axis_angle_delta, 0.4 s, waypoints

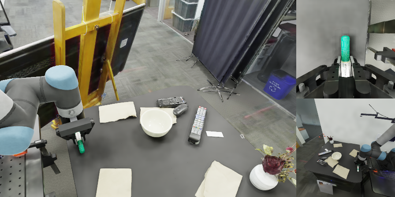R 335 75 24, 0 0 -100, -100 0 0, 16. Camera 336 -394 613, 39 65 -66, 89 -45 8

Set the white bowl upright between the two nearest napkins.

position: 0.0 0.0 3.0; rotation: 0.18 -0.41 0.89 0.5; gripper: 3.6
